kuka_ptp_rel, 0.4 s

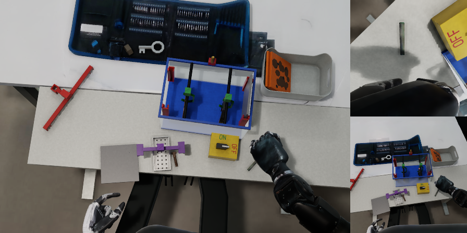R joints -36 -51 54 -25 -66 8 38, 418 -197 58, 28 -9 -96, 51 85 7, 21, tips -33 89 167, -36 135 178, -33 94 115, -52 95 112, -70 99 108. L joints 38 28 -27 -44 -39 13 39, 195 175 49, 76 -65 8, 54 56 -63, 31, tips 3 88 165, 5 142 177, 14 99 111, 32 102 111, 50 107 111. Camera 145 10 1279, 25 5 -97, 20 -98 0

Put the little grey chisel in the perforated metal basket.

R: GRIP(27.7)
L: PTP_REL {A1 -1.20, A2 1.62, A3 0.88, A4 -2.02, A5 -19.74, A6 -1.40, A7 6.84}
L: GRIP(25.7)
L: SET_index({index_x 0.0, index_y -0.9, index_z -0.2})
